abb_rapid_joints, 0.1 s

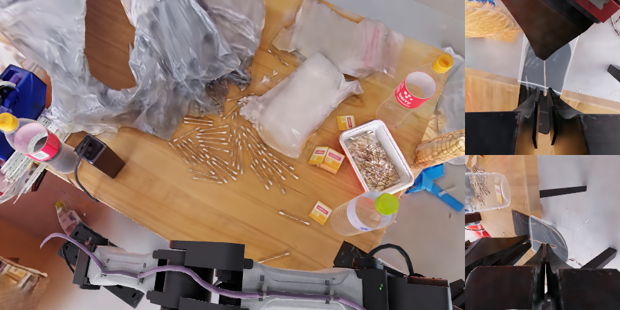R joints -43 121 70 -56 -54 -36, 290 -324 22, 43 71 -56, -3 -61 -79, 0. L joints -64 138 112 -30 -3 21, 274 -270 27, 29 -48 -83, -96 -17 -24, 10. Camera 139 0 758, 27 16 -95, 52 -85 0
T_ROB_R: MoveAbsJ [-42.7,121.0,70.5,-55.8,-54.4,-36.5], vmax, fine, tool0;
T_ROB_R: g_MoveTo 0.0;
T_ROB_L: MoveAbsJ [-63.6,137.6,112.0,-30.3,-2.5,20.9], vmax, fine, tool0;
T_ROB_L: g_MoveTo 10.3;

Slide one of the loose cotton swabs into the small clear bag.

T_ROB_R: MoveAbsJ [-42.6,121.0,70.5,-54.8,-52.8,-37.0], vmax, fine, tool0;
T_ROB_L: MoveAbsJ [-63.6,133.8,109.4,-30.0,-2.2,20.8], vmax, fine, tool0;
T_ROB_L: g_MoveTo 17.9;
